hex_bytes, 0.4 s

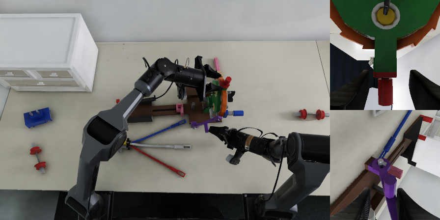R 149 912 275, -77 45 45, -51 -86 -2, 27. L 149 762 404, 87 49 6, -6 -1 100, 42. Camera 989, -4 93 37, 100 4 0

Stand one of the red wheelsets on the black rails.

7F274C74786F7F07DAB8F87685873A7B0867881927
